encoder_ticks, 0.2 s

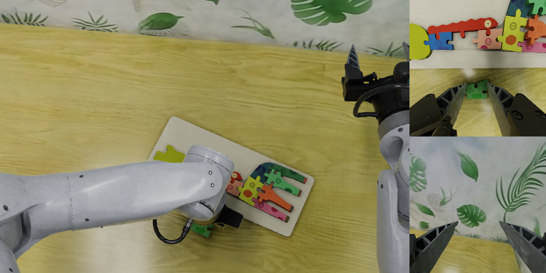R joints -82 -74 89 -116 18 49 0, 555 -199 302, 95 13 -29, 14 -99 3, 78. L joints 32 -57 3 -100 -138 35 71, 312 52 15, 0 -2 -100, -30 -95 2, 38. Camera 100 27 1084, 34 4 -94, 11 -99 0
1113,1207,3058,724,2247,2606,2043,78,2415,1397,2082,914,474,2444,2855,38

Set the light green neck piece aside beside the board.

1113,1207,3058,724,2247,2606,2043,78,2414,1397,2082,914,474,2445,2855,50
